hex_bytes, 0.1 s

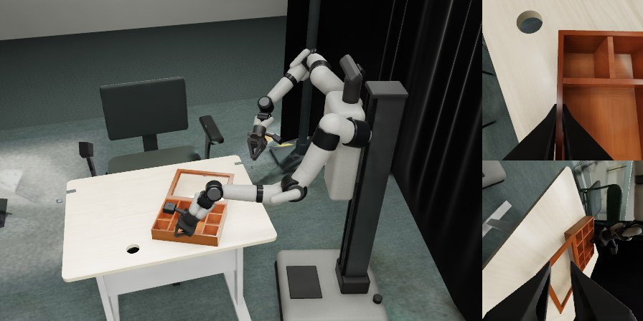R 54 1091 1621, -21 64 -74, -29 -77 -58, 25. L -241 1213 1279, -57 82 7, 14 2 99, 7. Base. Camera 1254, 0 56 83, 100 0 0

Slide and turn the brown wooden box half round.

800800800800800800B728077FD80282F8027A5FFF800800800
